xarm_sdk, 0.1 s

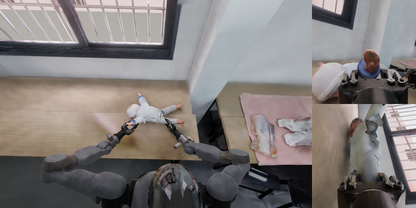R 519 -28 80, 77 63 -4, 10 -5 99, 47. L 471 207 151, 72 -69 -5, -67 -72 21, 54. Camera 24 53 1263, 48 0 -88, 2 -100 1
right.set_servo_cartesian([518.8, -28.1, 80.1, 92.5, -6.1, 129.1])
right.set_gripper_position(390)
left.set_servo_cartesian([471.2, 207.4, 150.7, 103.4, -77.4, 33.3])
left.set_gripper_position(453)

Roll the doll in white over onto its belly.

right.set_servo_cartesian([525.6, -33.1, 75.5, 91.5, -4.1, 128.7])
right.set_gripper_position(79)
left.set_servo_cartesian([468.4, 206.3, 139.0, 97.1, -77.7, 39.9])
left.set_gripper_position(171)
